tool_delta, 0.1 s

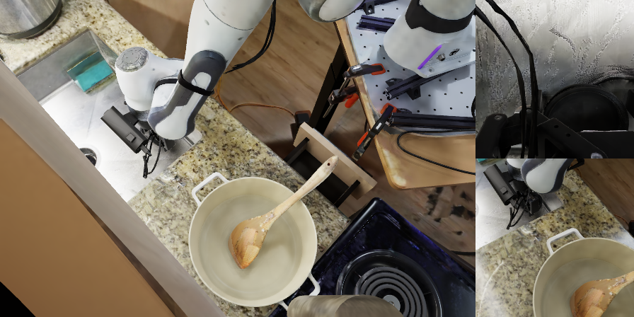R -240 896 427, -7 100 -7, -71 0 71, 82. Camera 911, 0 93 38, 100 0 0

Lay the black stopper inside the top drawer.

R499496501501500500499
